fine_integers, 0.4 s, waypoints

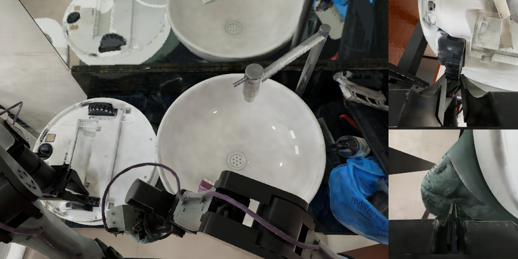R 131 184 31, -7 57 -82, 97 21 7, 3. L 175 350 126, -27 -29 -92, 96 -15 -23, 21. Camera -2 7 930, 41 8 -91, 3 -100 -7
13133,18408,3061,-16386,-20813,-5929,336,17507,35049,12590,22671,20167,-6223,2140

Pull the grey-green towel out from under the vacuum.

13141,19921,5234,-17092,-20558,-5645,2632,20251,36253,12482,22824,19923,-4799,0
